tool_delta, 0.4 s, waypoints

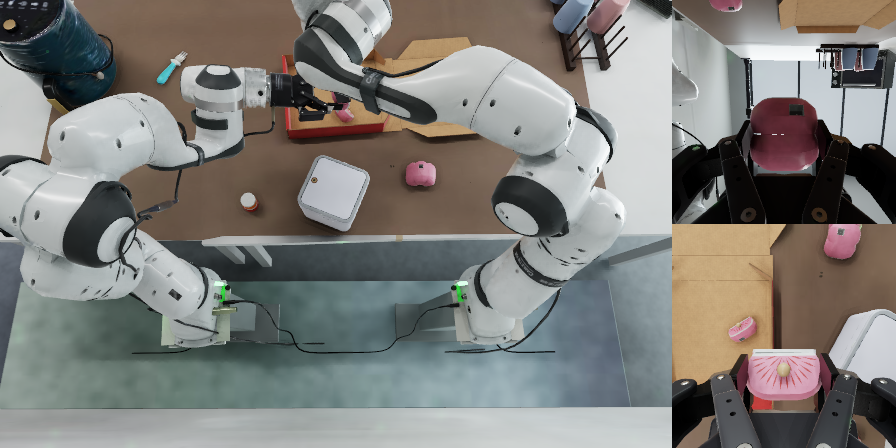R 18 857 570, 19 98 1, 8 -1 -100, 63. L 6 882 569, 98 21 6, -6 0 100, 64. Camera 1131, 0 96 27, 100 0 0

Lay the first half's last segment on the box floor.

R506496467501501499460 L526501495500507500460
